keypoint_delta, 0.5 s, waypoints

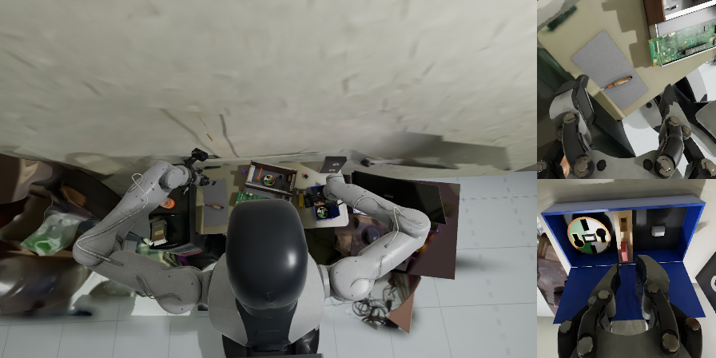R 270 1246 293, 0 100 1, -13 -1 99, 17. L -299 1074 349, 35 91 22, 85 -21 -48, 77. Camera 1280, -1 95 31, 100 2 0

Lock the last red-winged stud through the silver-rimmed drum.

R502533497503501495496501502 L500500500504499498496501502
